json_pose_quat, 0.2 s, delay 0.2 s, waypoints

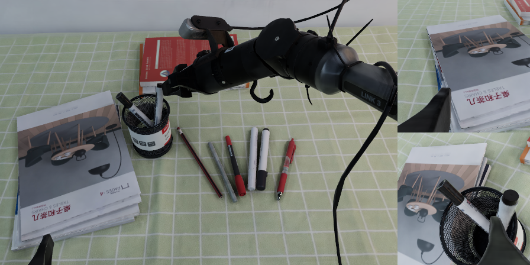R 456 92 142, 32 71 -62, 59 -67 -46, 37. L 170 300 131, 96 3 -29, 3 -100 0, 100. Camera 21 32 558, 62 3 -78, 2 -100 -3
{"right": {"position": [0.456, 0.092, 0.142], "rotation": [0.337, -0.870, -0.231, -0.276], "gripper": 0.037}, "left": {"position": [0.170, 0.300, 0.131], "rotation": [0.009, -0.804, -0.012, -0.595], "gripper": 0.100}}

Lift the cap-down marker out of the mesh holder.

{"right": {"position": [0.458, 0.098, 0.142], "rotation": [0.338, -0.869, -0.233, -0.275], "gripper": 0.036}}
